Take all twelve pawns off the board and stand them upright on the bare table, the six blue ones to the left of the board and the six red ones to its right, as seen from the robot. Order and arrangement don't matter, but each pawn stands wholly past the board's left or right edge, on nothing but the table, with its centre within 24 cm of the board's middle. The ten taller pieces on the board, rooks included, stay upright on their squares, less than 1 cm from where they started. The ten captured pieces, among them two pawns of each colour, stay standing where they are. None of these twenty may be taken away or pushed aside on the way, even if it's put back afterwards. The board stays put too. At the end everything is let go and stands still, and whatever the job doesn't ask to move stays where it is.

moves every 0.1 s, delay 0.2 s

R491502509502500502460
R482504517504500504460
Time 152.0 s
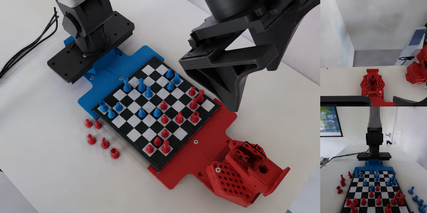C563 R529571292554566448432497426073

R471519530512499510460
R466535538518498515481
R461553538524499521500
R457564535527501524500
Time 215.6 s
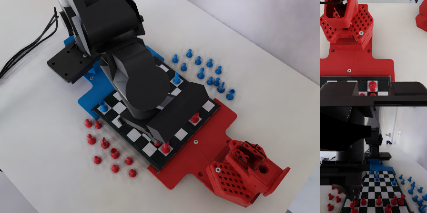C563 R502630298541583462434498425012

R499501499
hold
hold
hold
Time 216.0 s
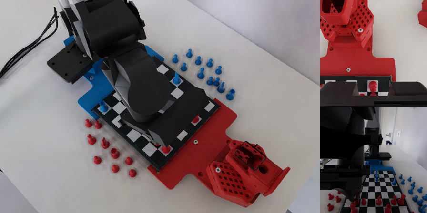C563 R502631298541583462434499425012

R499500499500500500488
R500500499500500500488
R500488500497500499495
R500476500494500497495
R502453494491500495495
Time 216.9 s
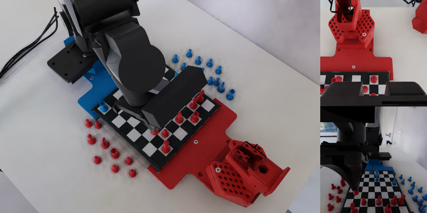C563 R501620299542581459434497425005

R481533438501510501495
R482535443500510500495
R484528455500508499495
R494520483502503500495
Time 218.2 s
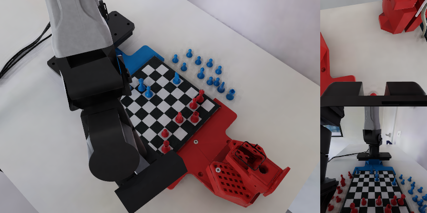C563 R494635278533583456422499438005

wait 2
R500500500500500500514
R500499500500500500512
R500484500496500499511
R500469499493501498500
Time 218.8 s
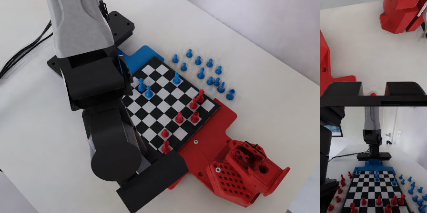C563 R494635278533584456422499438013

R506445499490501496500
R512428497489502495500
R518450523494500497500
R521474544497500498500
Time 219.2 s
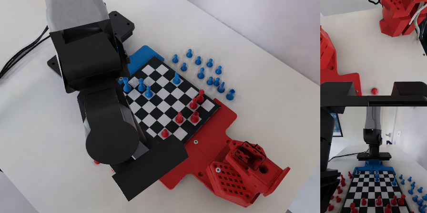C563 R494627281534582454421497438017

R521496557500498498500
R517508557502497499500
R511517533502498500500
R507524515502499501500
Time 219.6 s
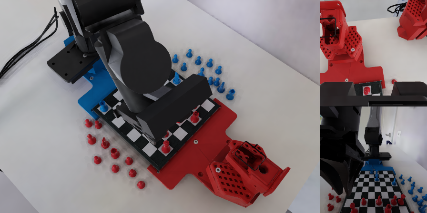C563 R503619296539580454426497433017

R501522505
R498515505
R498504501
hold
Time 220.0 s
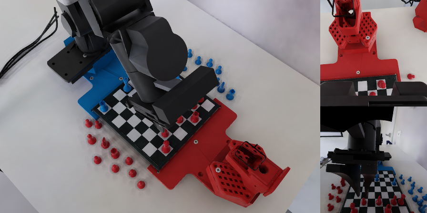C563 R505626302539581456428498431017

hold
hold
R500505499501500500500
R501510499502500501500
R499513501503500502500
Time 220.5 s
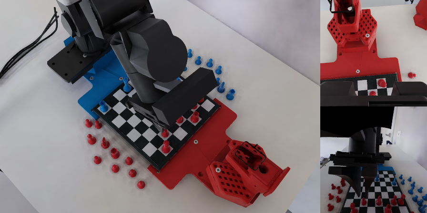C563 R505626302539581456427498431017

R498513502503500502500
R499509501
R500506501
R499503501
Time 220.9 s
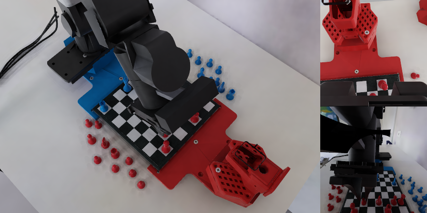C563 R505630302538583458427498431017

hold
hold
hold
hold
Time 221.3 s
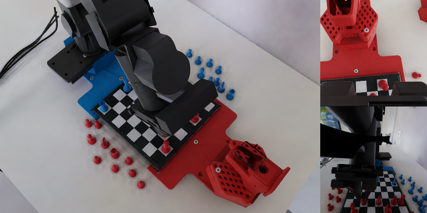C563 R505631302537583459427498431017

R500500500501500500483
R500499500501500500483
R500488500498499498495
R500476501495499496495
R500451489491500495495
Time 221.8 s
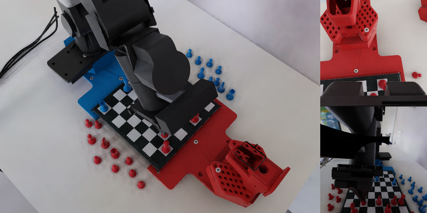C563 R505631303537583459427498431005

R501432477488501494495
R493444463493506496495
R484463455498509498495
R472486447501513500495
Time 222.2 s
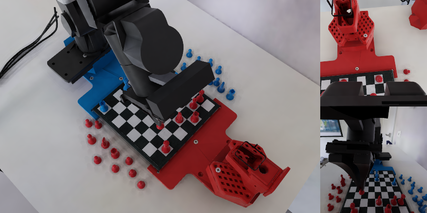C563 R503620301538581454426497433005

R468495440500514499495
R466522448501515499495
R465548461503515500495
R475555483506510501495
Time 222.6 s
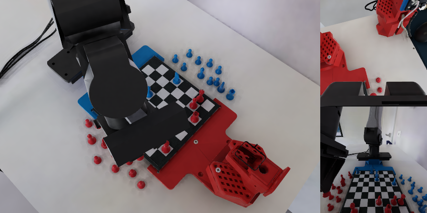C563 R493617283528581448414497450005

R484550499507505501495
R497527503504501500495
R504512501
R505504501
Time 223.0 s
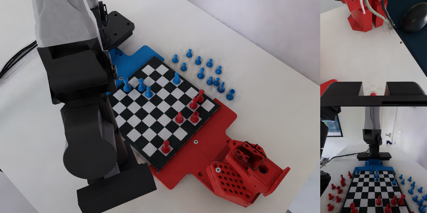C563 R485633275521583449408498460005

R503502501
R503502502
R502501501
R502501501
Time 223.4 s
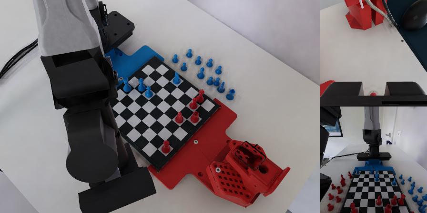C563 R486635275521583449408499461005

R502501501
R502501501
hold
hold
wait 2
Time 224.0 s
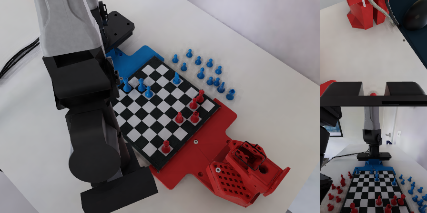C563 R486635276521583449408499460005

R500500500499500501514
R500500500499500501513
R500485500497500500512
R499469498493500499500
R501444491490500498521
R503427481487500498522
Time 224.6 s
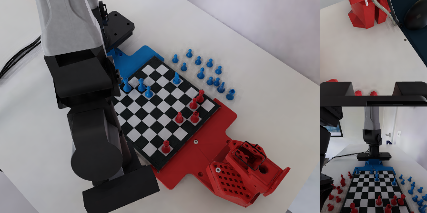C563 R487634277521583449408499460018

R505424491492495499511
R507423504495490501500
R504434532503486506500
R503442548508483510500
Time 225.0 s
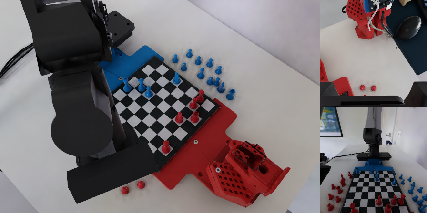C563 R486616278522583448409498459040

R505451557511484510500
R507457558511486510500
R507468550510488509500
R508476541509490508500
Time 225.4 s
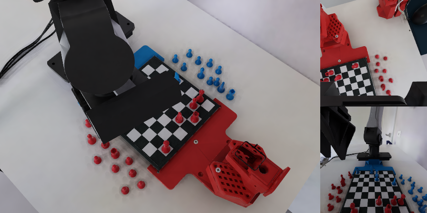C563 R487602300519594470418499443040

R505487528508493507500
R502496521508495507500
R500504510505498505500
R499507504502499503500
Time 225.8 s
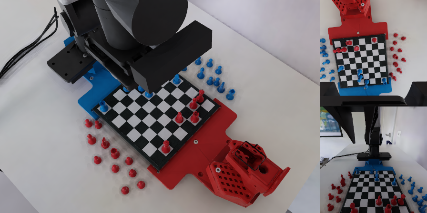C563 R489597316512599488427500432040

R498505501
R498503501
hold
hold
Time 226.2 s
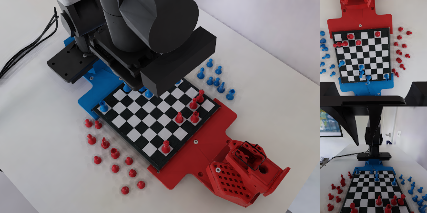C563 R489599319508599493428501431040

hold
hold
hold
hold
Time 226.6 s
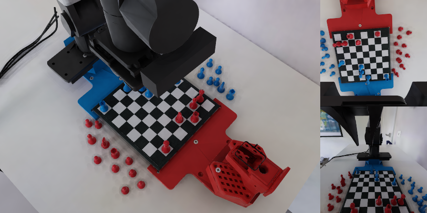C563 R489599319508599492428500431040

hold
hold
hold
hold
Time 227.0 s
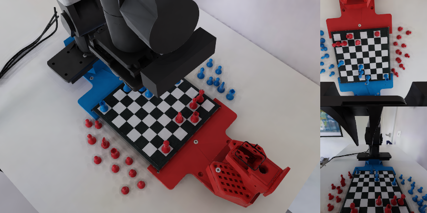C563 R489599319507599492428500431040

hold
hold
hold
hold
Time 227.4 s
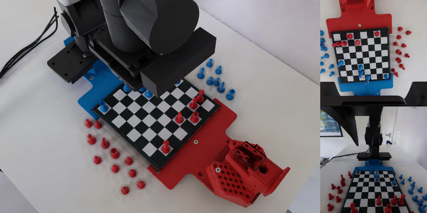C563 R489599319507599492428500431040

done
